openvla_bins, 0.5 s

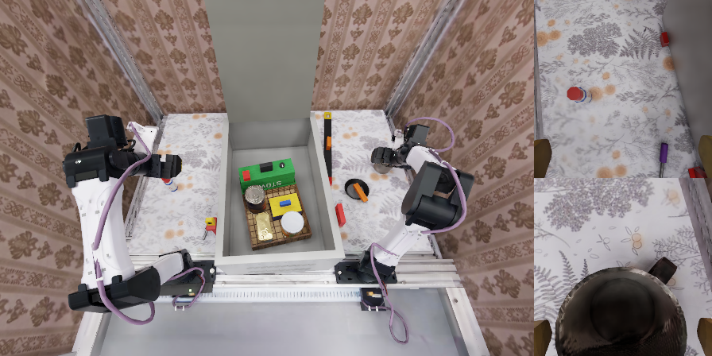R 494 -74 924, 14 0 99, 97 18 -13, 93. L -310 -44 661, 10 -8 99, 99 10 -9, 92. Camera 845, -3 -50 -87

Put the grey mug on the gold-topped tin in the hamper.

129 130 134 128 128 128 255 128 128 128 128 128 128 254
